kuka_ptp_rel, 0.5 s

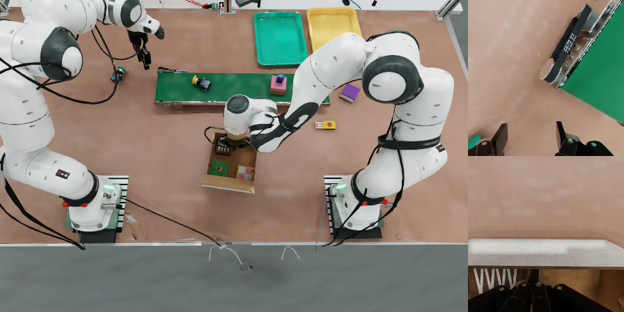R joints 25 31 40 -130 -36 149 101, 186 -33 40, -2 1 -100, -14 -99 -1, 1. L joints -18 31 3 -100 0 115 42, 562 371 112, -26 10 -96, -82 -55 17, 61. Camera -224 -12 1124, 33 -2 -95, -1 -100 1

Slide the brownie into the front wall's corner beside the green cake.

R: PTP_REL {A1 1.00, A2 1.25, A3 -0.36, A4 2.10, A5 -0.06, A6 -1.17, A7 0.03}
R: GRIP(1.1)
L: PTP_REL {A1 1.77, A2 5.07, A3 3.10, A4 6.58, A5 -0.79, A6 -4.71, A7 -7.52}
L: GRIP(61.3)
